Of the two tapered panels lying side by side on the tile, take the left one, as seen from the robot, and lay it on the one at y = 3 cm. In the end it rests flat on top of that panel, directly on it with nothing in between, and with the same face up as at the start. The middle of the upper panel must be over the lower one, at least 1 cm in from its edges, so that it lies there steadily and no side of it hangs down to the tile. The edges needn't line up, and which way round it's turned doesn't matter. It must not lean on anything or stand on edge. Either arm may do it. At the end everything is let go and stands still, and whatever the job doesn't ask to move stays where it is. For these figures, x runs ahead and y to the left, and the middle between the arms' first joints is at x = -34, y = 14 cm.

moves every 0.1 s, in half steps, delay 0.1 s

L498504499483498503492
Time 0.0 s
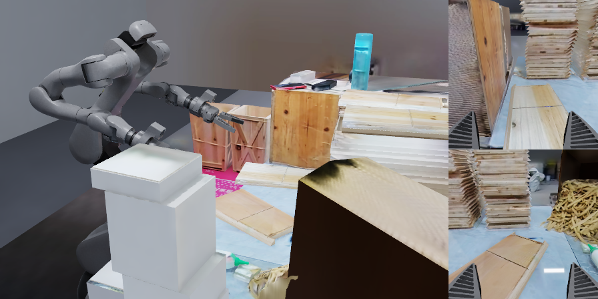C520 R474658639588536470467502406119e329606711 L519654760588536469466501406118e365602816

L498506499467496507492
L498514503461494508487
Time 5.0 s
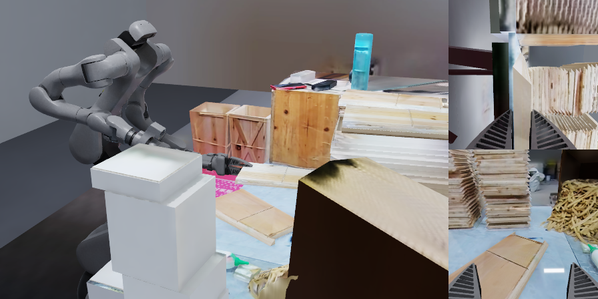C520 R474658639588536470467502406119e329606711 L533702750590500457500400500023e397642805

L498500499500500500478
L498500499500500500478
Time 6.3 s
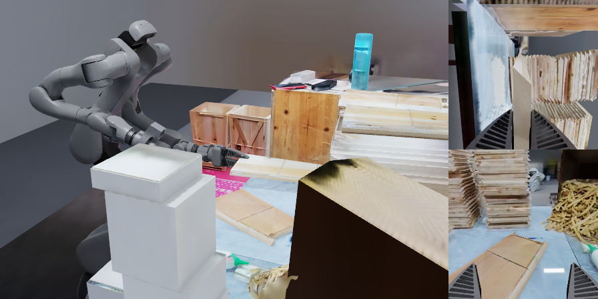C520 R474658639588536470467502406119e329606711 L527688739588500452500400500022e387636805

L468486440499520497490
L465494434499524497490
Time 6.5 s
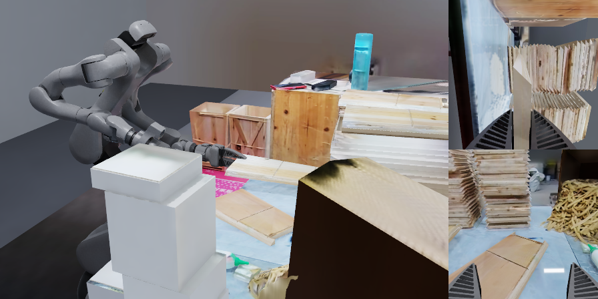C520 R474658639588536470467502406119e329606711 L524686734585500448500400500022e387635807

L463496432498524499490
L464494431498524499490
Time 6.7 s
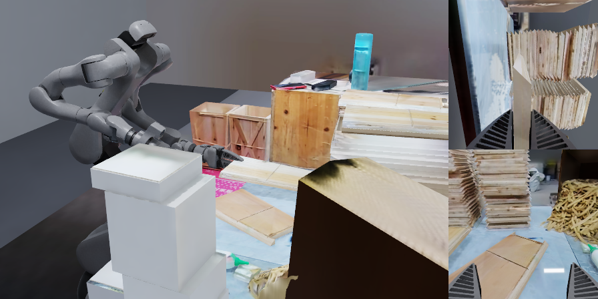C520 R474658639588536470467502406119e329606711 L520686727581500441500400499022e389635809

L464496431500526500490
L465498434500526500490
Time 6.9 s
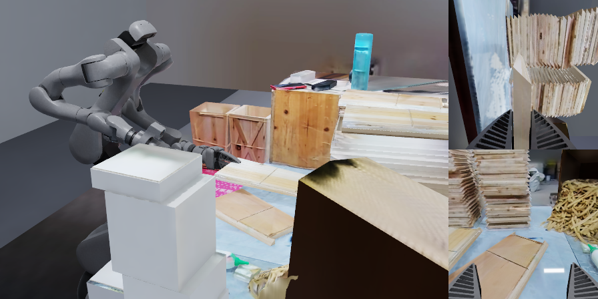C520 R474658639588536470467502406119e329606711 L516686721576500435500400500022e390636811

L466498432498524499490
L464500431498524499490
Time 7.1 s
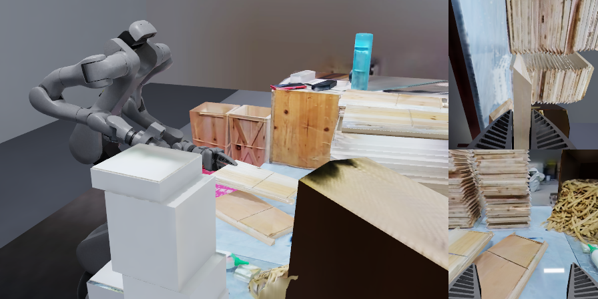C520 R474658639588536470467502406119e329606711 L513687714570501429501400499022e393636812

L466500435498524499490
L469500439499522497490
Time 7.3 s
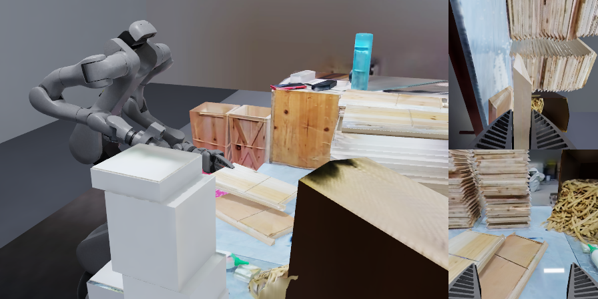C520 R474658639588536470467502406119e329606711 L509687708564501423501400500022e396638813

L471502442499520497490
L477502451498516499490
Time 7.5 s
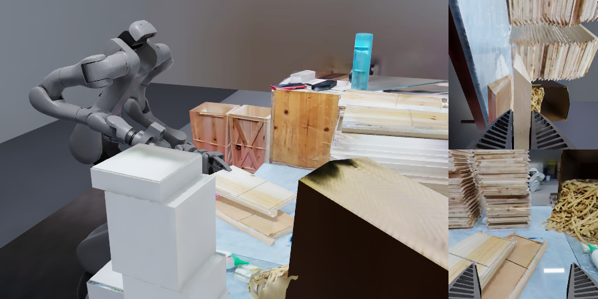C520 R474658639588536470467502406119e329606711 L506688702558501419500400499022e399639813

L483500460498514499490
L487498472498510499490
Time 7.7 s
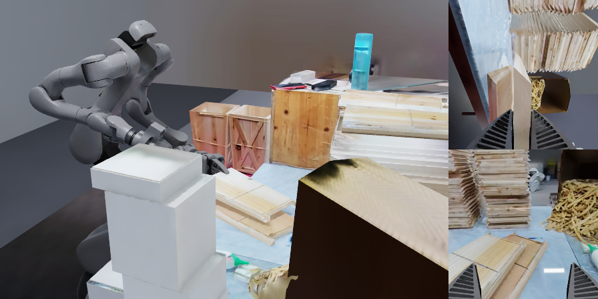C520 R474658639588536470467502406119e329606711 L504689697554501416500400499022e401640813

L489498476498506499490
L490498479
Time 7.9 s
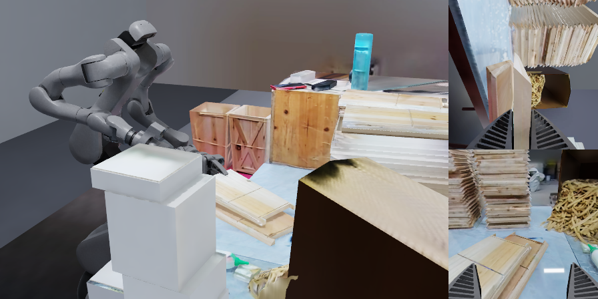C520 R474658639588536470467502406119e329606711 L502689695552501415500400499022e402641813

L493496481498504499490
L497496486
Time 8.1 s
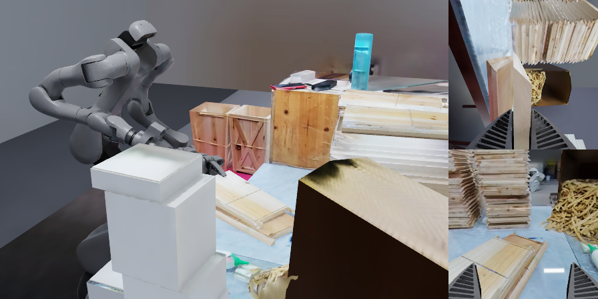C520 R474658639588536470467502406119e329606711 L501690693551501414500400499022e403641813

L498496492
L497498491
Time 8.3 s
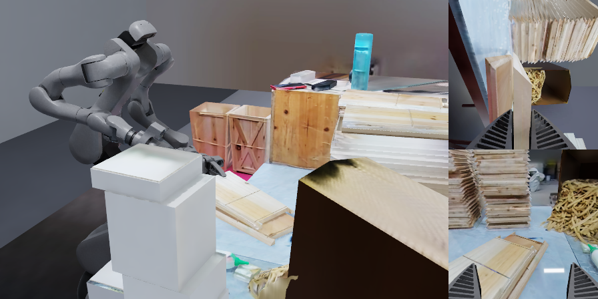C520 R474658639588536470467502406119e329606711 L501690692550500413500400499022e403642812

L498500489
L496500488
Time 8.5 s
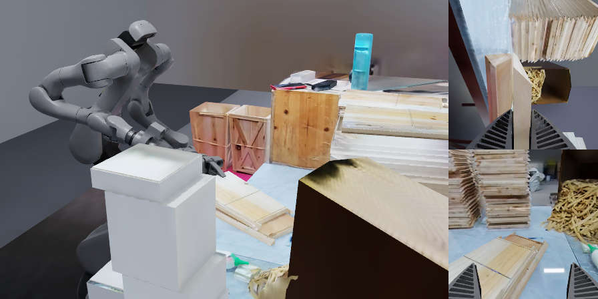C520 R474658639588536470467502406119e329606711 L500690691550500413500400500022e403642812

L498500492
L501498496
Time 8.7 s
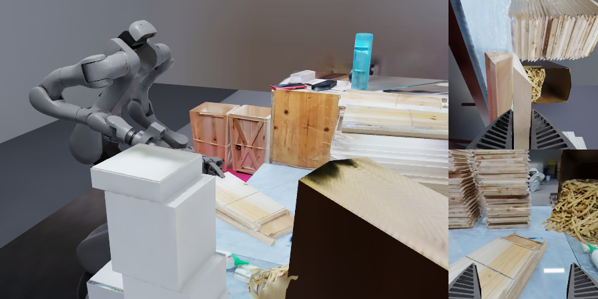C520 R474658639588536470467502406119e329606711 L499690690550500413500400500022e403642811

hold
hold
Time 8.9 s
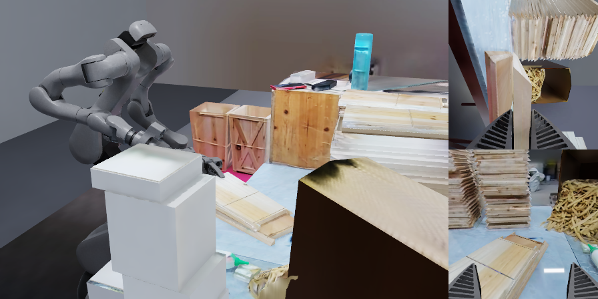C520 R474658639588536470467502406119e329606711 L499690690550500413500400500022e403642811

hold
L501512498
L501522498
L503526499
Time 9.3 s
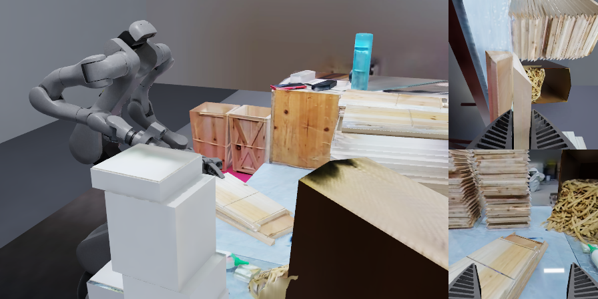C520 R474658639588536470467502406119e329606711 L499691689550499413499400500022e404642811

L502524501
L502520501
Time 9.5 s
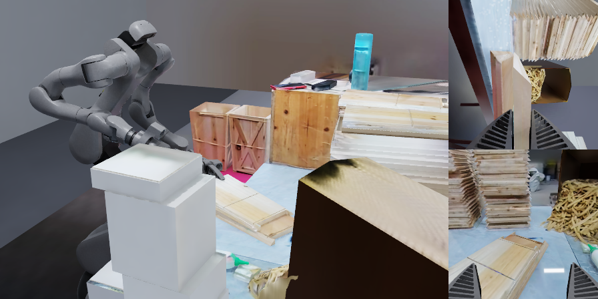C520 R474658639588536470467502406119e329606711 L499693689550499413499400501022e405643810

L500520500
L500518500
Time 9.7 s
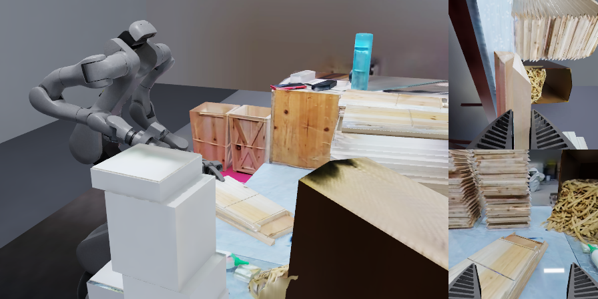C520 R474658639588536470467502406119e329606711 L500694689550499413499400501022e405644810

L500516500
L500516500
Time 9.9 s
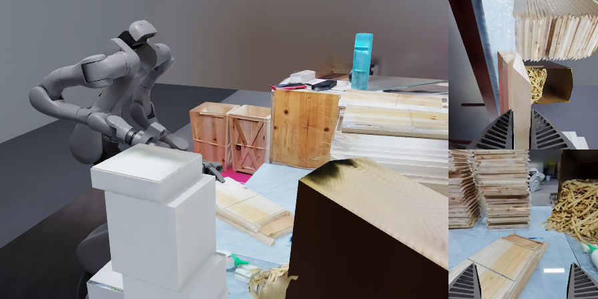C520 R474658639588536470467502406119e329606711 L500695689550499413499400501022e406644810

L500516500
L500512500
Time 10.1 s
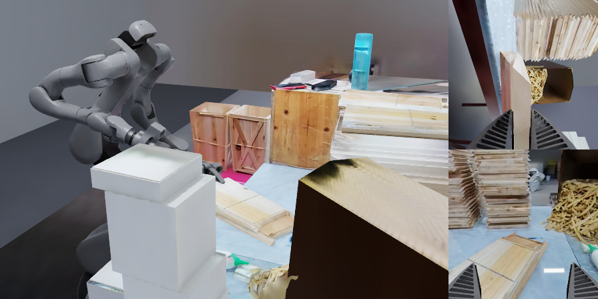C520 R474658639588536470467502406119e329606711 L500696689550499413499400501022e407644809

L500508500
L500506500
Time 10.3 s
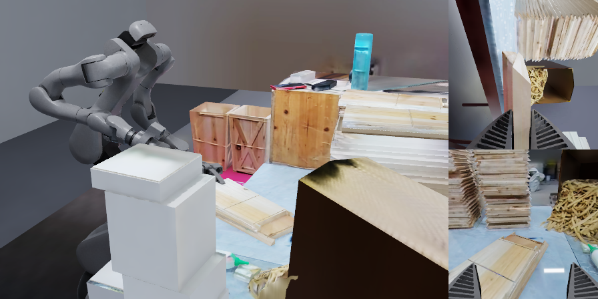C520 R474658639588536470467502406119e329606711 L500697689550499413499400501022e407644809

L500506500
L500504500
L500504500
L499504502
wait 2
L500502500502502501521
L500502500502502501521
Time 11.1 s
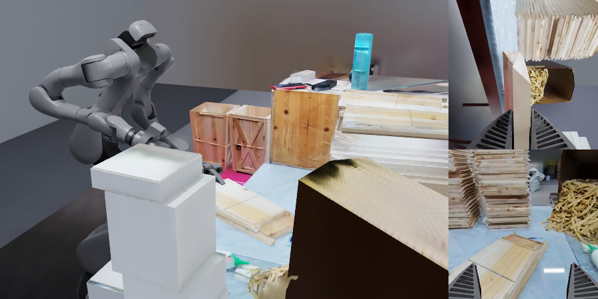C520 R474658639588536470467502406119e329606711 L500697689550500413499400500023e407644809

L500496500499500502519
L500496500
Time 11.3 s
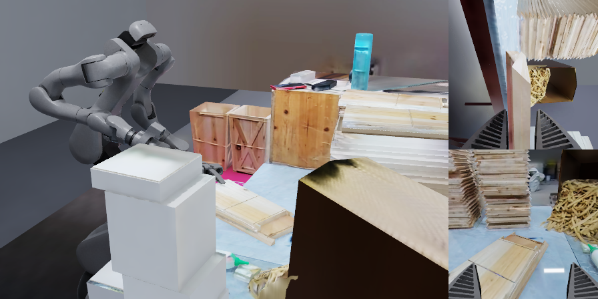C520 R474658639588536470467502406119e329606711 L499698689550500413500400499039e407644809

hold
hold
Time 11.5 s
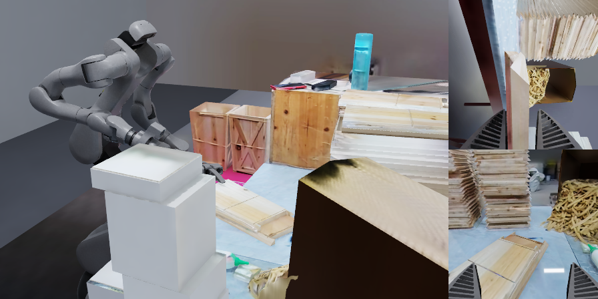C520 R474658639588536470467502406119e329606711 L500698689550500413500400500040e407644809

hold
L490500519500500500520
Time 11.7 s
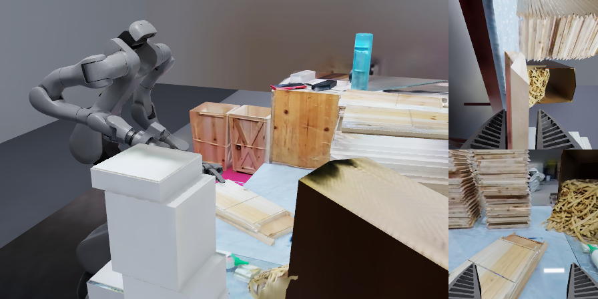C520 R474658639588536470467502406119e329606711 L500698689550500413500400500040e407644809

L479498539498500499520
L466500554500500500517
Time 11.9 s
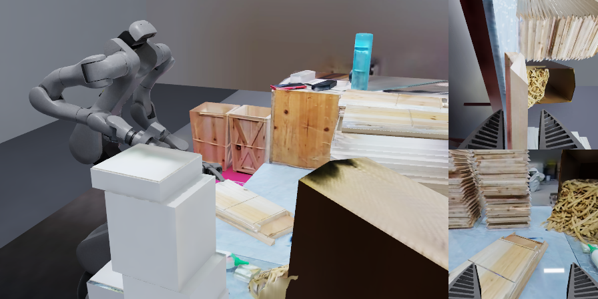C520 R474658639588536470467502406119e329606711 L499697692550500413500400500053e406643811

L461500558500502500508
L462500554500502500505
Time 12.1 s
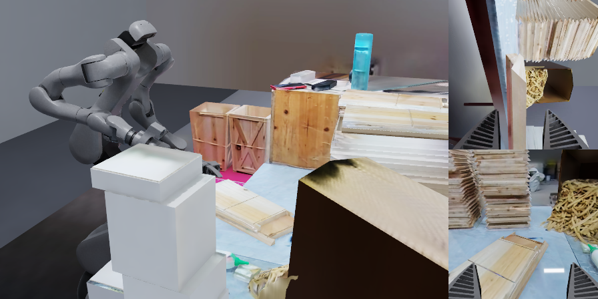C520 R474658639588536470467502406119e329606711 L496697697550499413499400500062e404641814

L472502539
L478494529
